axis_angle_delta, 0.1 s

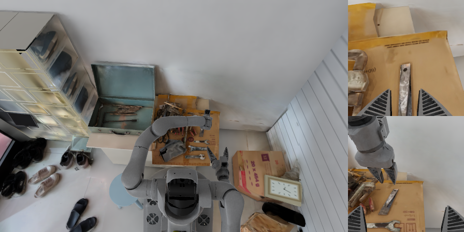R 346 -259 175, 94 0 -34, 0 -100 -1, 119. L 596 -194 103, 50 -10 -86, -21 -98 0, 40. Camera -188 28 1411, 54 1 -84, 3 -100 0

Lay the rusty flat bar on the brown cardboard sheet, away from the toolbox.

done
